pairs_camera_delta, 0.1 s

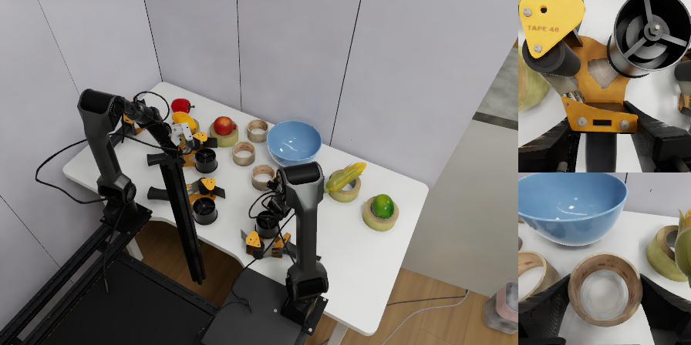R 126 41 1370, 30 -23 93, 93 27 -23, 83. L -284 -61 1451, 29 51 81, 36 72 -59, 54. Camera 1144, 1 -63 -77

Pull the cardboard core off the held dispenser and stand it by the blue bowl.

R: position x=+4 y=+7 z=+10 rotation rx=+0.4 ry=+0.5 rz=-0.1 grip=-17 | L: position x=-4 y=+11 z=+7 rotation rx=-0.8 ry=-0.4 rz=+0.3 grip=-25
